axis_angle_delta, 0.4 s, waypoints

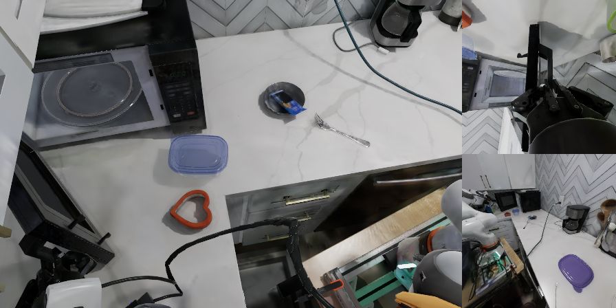R 820 -315 192, 25 -82 -52, 95 30 -2, 14. Camera 560 -94 756, -20 -44 -87, -91 42 0

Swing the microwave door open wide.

position: 0.2 0.2 0.0; rotation: -0.55 -0.61 -0.57 1.7; gripper: 0.0
